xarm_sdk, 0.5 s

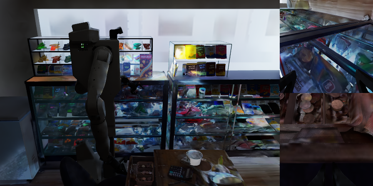R 134 -536 -462, 68 -14 -72, -20 -98 0, 10. L 352 248 -100, 75 1 -66, -66 1 -75, 89. Camera 62 -1807 640, 13 93 -34, 99 -14 0
right.set_servo_cartesian([134.5, -536.3, -462.4, 179.9, -43.7, -11.6])
right.set_gripper_position(96)
left.set_servo_cartesian([352.3, 248.3, -99.7, -131.1, 0.6, -90.1])
left.set_gripper_position(841)

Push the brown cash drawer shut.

right.set_servo_cartesian([187.1, -545.7, -461.9, 180.2, -44.3, -11.6])
right.set_gripper_position(94)
left.set_servo_cartesian([351.4, 250.5, -99.9, -131.0, 0.6, -90.1])
